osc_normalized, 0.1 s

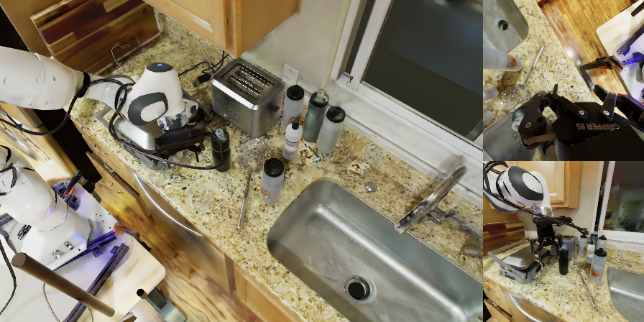R 382 -195 464, -16 -23 -96, -83 55 1, 84. Camera 55 -740 1436, 40 36 -84, 66 -75 -1

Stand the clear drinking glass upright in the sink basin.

[-0.004, -0.036, -0.082, 0.003, 0.000, 0.004, -1.00]
